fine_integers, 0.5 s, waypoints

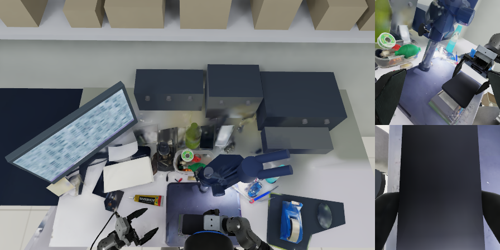R 129 -23 68, 3 69 -73, 100 -5 0, 77. L 139 180 192, 55 -83 -3, -78 -53 34, 82. Camera 59 59 1129, 43 -1 -90, 0 -100 1
12865,-2307,6820,-18263,-17403,-7240,7721,13861,18021,19221,17036,-5611,13613,8151

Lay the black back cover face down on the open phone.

11700,-2156,5611,-18951,-17859,-6366,5970,14405,20087,19499,17853,-5546,13905,8176
